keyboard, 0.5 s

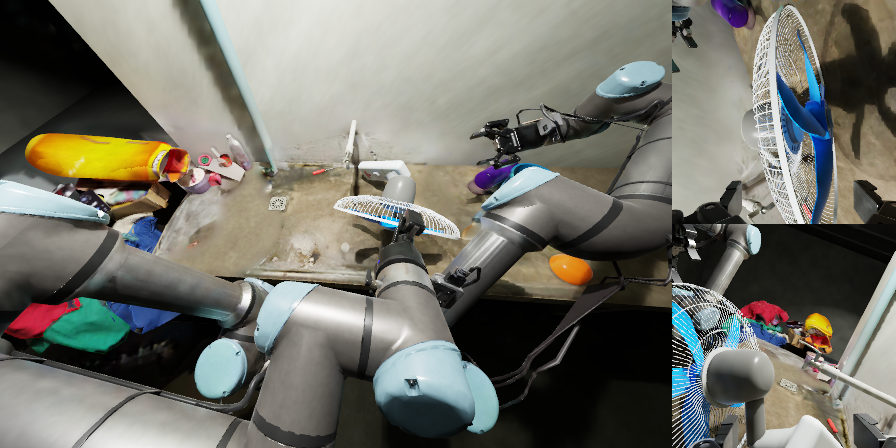R 425 424 512, -97 22 -5, -13 -39 91, 87. L 112 388 201, 16 59 79, -38 77 -50, 88. Camera 746, -4 86 51, 100 5 0

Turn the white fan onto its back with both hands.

L> d25 f7 w14 i4 q4 l4 x31
